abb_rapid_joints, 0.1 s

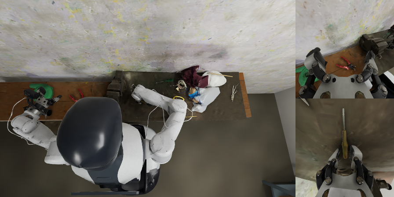R joints -23 -59 -4 -87 153 -6 -71, 367 -109 12, 0 1 -100, -85 53 0, 31. L joints 94 -74 -149 -117 12 -51 -75, 351 452 354, 89 -37 -26, -38 -92 1, 120. Camera 75 -176 1242, 24 0 -97, -1 -100 0
T_ROB_R: MoveAbsJ [-22.9,-59.4,-3.6,-87.3,152.9,-5.8,-70.5], vmax, fine, tool0;
T_ROB_R: g_MoveTo 31.2;
T_ROB_L: MoveAbsJ [94.1,-74.3,-149.3,-117.3,12.3,-51.1,-75.3], vmax, fine, tool0;
T_ROB_L: g_MoveTo 120.2;

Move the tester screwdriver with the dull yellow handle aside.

T_ROB_R: MoveAbsJ [-22.0,-60.0,-5.2,-86.9,153.5,-6.1,-70.0], vmax, fine, tool0;
T_ROB_R: g_MoveTo 0.0;
